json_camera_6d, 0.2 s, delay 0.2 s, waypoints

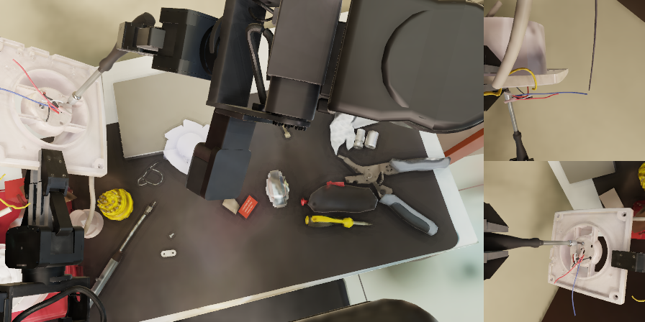R -108 -127 481, -73 -25 64, -66 -1 -75, 20. L -234 3 550, -4 -98 17, 79 -14 -60, 11. Camera 789, 0 -25 -97
{"right": {"position": [-0.108, -0.127, 0.481], "rotation": [-0.194, 0.969, 0.152, -0.656, -0.013, -0.754], "gripper": 0.020}, "left": {"position": [-0.234, 0.003, 0.550], "rotation": [-0.616, -0.106, -0.781, 0.787, -0.138, -0.602], "gripper": 0.011}}

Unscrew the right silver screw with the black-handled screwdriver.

{"right": {"position": [-0.109, -0.122, 0.478], "rotation": [-0.044, 0.931, 0.363, -0.581, 0.272, -0.767], "gripper": 0.000}, "left": {"position": [-0.234, 0.003, 0.549], "rotation": [-0.622, -0.106, -0.776, 0.782, -0.136, -0.608], "gripper": 0.000}}
